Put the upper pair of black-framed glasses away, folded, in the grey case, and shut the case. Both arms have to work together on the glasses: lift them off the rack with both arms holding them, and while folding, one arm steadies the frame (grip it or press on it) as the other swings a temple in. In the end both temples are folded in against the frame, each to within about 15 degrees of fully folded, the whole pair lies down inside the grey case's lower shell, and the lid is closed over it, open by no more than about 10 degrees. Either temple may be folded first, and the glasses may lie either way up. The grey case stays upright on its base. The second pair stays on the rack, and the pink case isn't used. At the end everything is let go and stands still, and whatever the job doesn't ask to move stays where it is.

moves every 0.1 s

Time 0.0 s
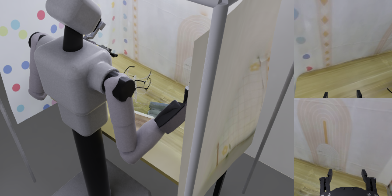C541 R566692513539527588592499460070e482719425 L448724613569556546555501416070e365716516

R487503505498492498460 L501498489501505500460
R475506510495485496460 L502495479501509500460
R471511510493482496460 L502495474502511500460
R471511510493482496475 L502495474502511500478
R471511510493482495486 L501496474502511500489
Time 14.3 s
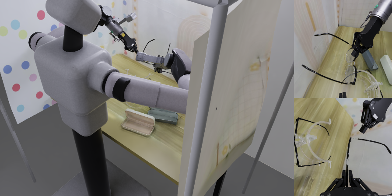C541 R508709559473558577526427563006e543663429 L486705581567569472458505410000e370681568

R503502501502501499494 L505499505500500503500
R505504501502502499494 L506498505500500502500e506487508
R503504500 L505499504e502485508
R500503499 L501501505
R500502499 L500501503
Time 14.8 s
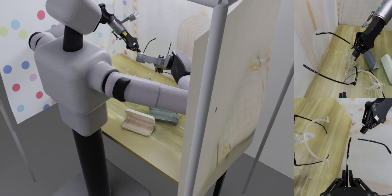C541 R509709559475556579526425561006e543663429 L488705582565571472457504410000e372677571

R500502499
R500502499
hold
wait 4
Re496514498
Re492529496
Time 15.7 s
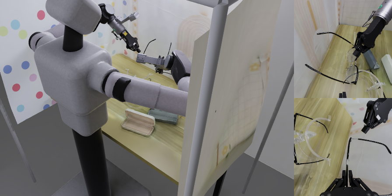C541 R509709559476557579525425562006e542666428 L488705583565571472457504410000e372677571

Re489536497
Re486537498
R500503499e484539498
R501506497e480542499
R504505497e477544500
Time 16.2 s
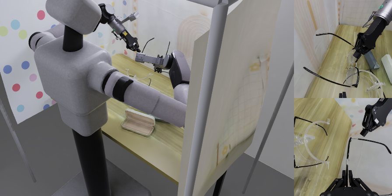C541 R508709560474556579525425561006e536681429 L488705583565571472457504410000e372677571

R506504497e474544501
R507503497e472544503
R508503497e469543505
R508504497e468541506
R508504497e466539509
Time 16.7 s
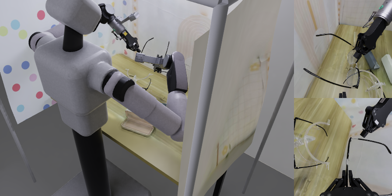C541 R507708560474556579524425561006e527696431 L488705583565571472457504410000e372677571

R508504497e464537511
R508504497e463535513
R507504497e464530513
R507505497
R506505497
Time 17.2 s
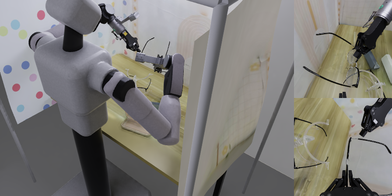C541 R508708560474555579526425561006e517706435 L488705583565571472457504410000e372677571

R506505497
R504503498
R502502499
hold
hold
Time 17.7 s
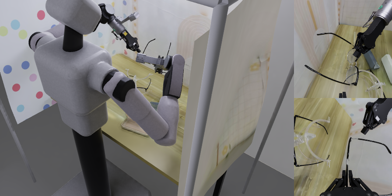C541 R509709559475556579526425561006e514708436 L488705583565571472457504410000e372677571

hold
hold
hold
L514496496499500502500
L528493492498500503500
L532490489
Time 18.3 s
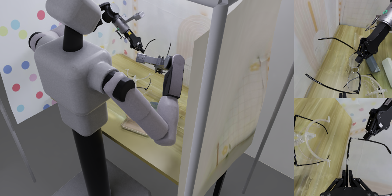C541 R509709559475556579526425561006e514708436 L495703581563572472458501409000e378677572

L530494486
L530497481e524495504
L525499481e519494503
L521502479
L522505474
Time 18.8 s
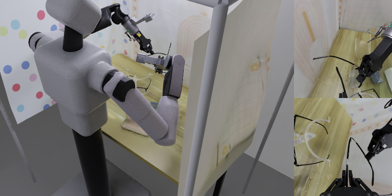C541 R509709559475556579526425561006e514708436 L508703573564572472459502409000e389676573

L515504478
L505506484
L500508488
L507492489
L516474494
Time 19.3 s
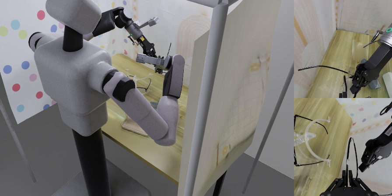C541 R509709559475556579526425561006e514708436 L512702566563572471458501409000e394678572

L529464493
L536466489
L537479485
L536490485
L522499490
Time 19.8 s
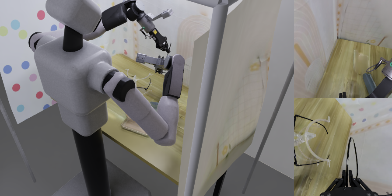C541 R509709559475556579526425561006e514708436 L528692561563572471457501410000e410672571

L518510493
L520523497e514502494
L515521495e511501495
L497512503
L485505510
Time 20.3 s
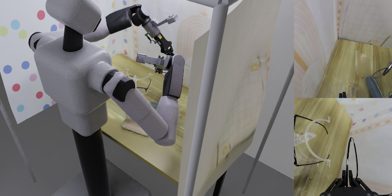C541 R509709559475556579526425561006e514708436 L532698561563572472458502409000e413673570

L474506515
L469504515
L471503514
L472505511
L473507508
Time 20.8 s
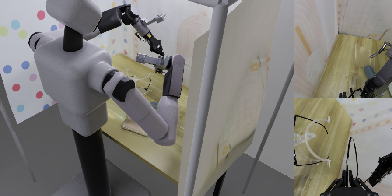C541 R509709559475556579526425561006e514708436 L519700568563572472458502409000e400674573

L475507506
L483505503
L487505500
L488505498
L489505498
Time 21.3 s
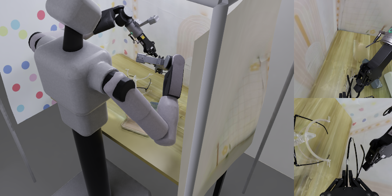C541 R509709559475556579526425561006e514708436 L511703569563572471458501409000e392676573

L491504499
L493503498
L495502499
L496502498
L495503497e494497501
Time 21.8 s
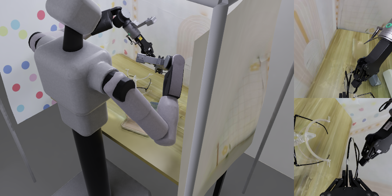C541 R509709559475556579526425561006e514708436 L508705569563572471458501409000e388677573

L495504495e493498501
L496503498
L499501498
hold
L500501498
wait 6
R503496486 L498500497501499501500
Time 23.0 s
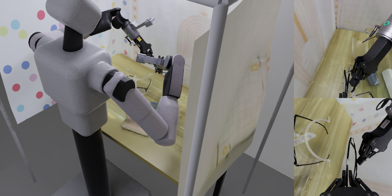C541 R509710558475556579526426562006e514707435 L507706568563572472458501409000e387677573

R506493471 L497501494502498501500
R507490464e514485459 L496502492502498500500
R504494477e516482469 L497501496
R506498476 L500505491501499500500
R502497469 L504508485502498500500
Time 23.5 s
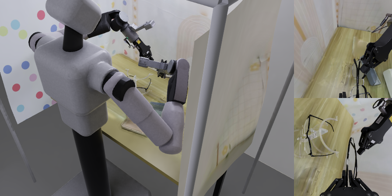C541 R512707545475556579527426561006e518702420 L506708564564573476461504408000e386679572

R505495463e504480456 L505511478502499500500
R502497476e506480468 L503506486
R503501475 L503507487501499500500
R501501468 L505509486502497499500
R503502462 L506512478502498499500e504508495
